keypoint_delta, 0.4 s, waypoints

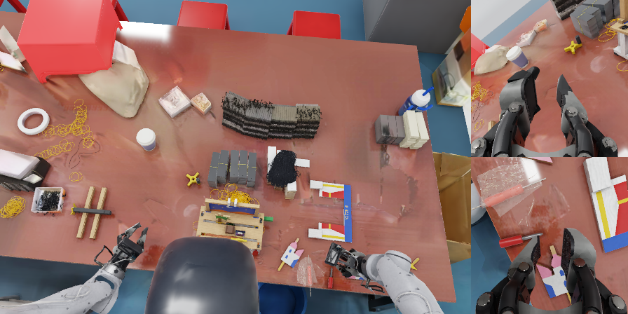R 375 1314 240, -43 86 27, 42 -8 91, 25. L -302 1225 330, 42 10 90, 77 48 -41, 19. Camera 1396, 1 90 44, 100 -1 0

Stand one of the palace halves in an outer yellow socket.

R487502521590531440568534456 L500500500503502499496498502
